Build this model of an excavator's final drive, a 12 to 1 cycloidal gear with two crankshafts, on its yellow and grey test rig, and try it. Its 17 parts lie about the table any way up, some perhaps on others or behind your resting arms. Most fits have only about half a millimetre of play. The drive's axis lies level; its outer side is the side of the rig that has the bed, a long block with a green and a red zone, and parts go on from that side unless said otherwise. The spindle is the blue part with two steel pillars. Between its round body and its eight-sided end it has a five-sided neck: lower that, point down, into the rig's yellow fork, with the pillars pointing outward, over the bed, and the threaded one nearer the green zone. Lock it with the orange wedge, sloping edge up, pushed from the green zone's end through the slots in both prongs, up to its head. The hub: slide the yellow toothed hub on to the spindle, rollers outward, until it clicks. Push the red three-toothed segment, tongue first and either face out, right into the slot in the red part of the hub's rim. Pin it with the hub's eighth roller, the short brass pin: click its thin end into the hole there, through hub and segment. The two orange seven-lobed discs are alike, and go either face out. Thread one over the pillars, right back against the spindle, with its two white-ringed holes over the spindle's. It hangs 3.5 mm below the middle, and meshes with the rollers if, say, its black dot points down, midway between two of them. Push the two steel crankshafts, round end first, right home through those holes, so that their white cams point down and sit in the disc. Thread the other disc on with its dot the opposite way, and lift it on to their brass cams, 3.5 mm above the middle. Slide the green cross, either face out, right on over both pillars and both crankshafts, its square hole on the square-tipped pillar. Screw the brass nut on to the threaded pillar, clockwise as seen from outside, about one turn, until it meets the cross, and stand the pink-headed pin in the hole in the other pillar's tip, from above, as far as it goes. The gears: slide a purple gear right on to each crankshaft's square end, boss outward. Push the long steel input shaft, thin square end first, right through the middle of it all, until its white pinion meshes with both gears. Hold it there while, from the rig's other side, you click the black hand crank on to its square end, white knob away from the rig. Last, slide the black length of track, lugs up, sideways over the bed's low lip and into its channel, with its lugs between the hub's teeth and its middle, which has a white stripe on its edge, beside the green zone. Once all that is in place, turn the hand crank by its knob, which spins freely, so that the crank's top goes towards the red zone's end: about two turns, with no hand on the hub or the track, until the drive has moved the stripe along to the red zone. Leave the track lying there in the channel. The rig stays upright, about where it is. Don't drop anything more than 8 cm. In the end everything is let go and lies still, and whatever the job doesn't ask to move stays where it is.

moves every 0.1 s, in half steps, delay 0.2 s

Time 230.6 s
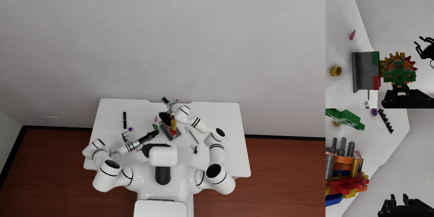C560 R495782425469568566442431544023e562737340 L485805377584508553508400504024e406744329

L515498503
L514496506501500497490
L517496507502500495490
L515498503
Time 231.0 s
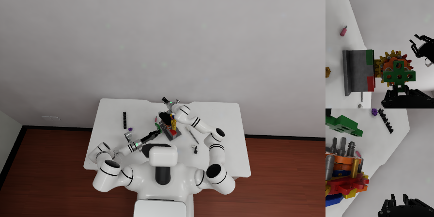C560 R495782425469568566442431544023e562737340 L489803378585501553502400499024e411751326

L508498498
hold
hold
hold
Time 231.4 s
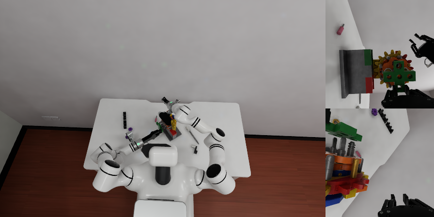C560 R495782425469568566442431544023e562737340 L490803379585499553500400499024e413752326

hold
L505500502
L509500504
L512500505
L513500507
L513500507
L512500505
L508500503
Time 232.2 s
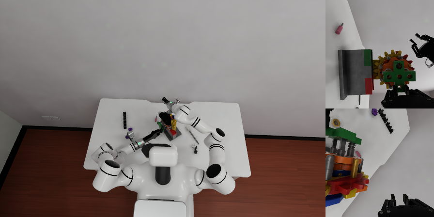C560 R495782425469568566442431544023e562737340 L492803380585499553500400499024e414752327

L505498502
L503498501
hold
hold
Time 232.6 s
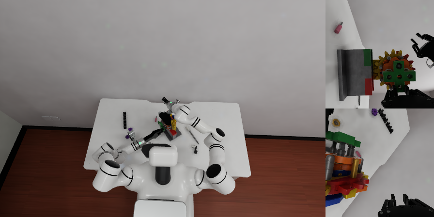C560 R495782425469568566442431544023e562737340 L493803381585499553500400499024e415752327

hold
L504500503
L506500504
L509500504
L510500506
L513500507
